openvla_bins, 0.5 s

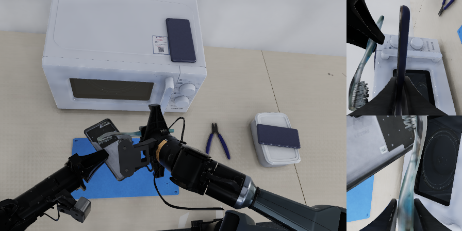R -69 43 659, -44 -20 87, -4 -97 -24, 16. L -167 98 651, 70 -48 53, -26 53 81, 6. Camera 867, 21 -42 -88

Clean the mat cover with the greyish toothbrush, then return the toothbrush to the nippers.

113 133 141 129 128 124 0 128 128 128 125 131 128 0
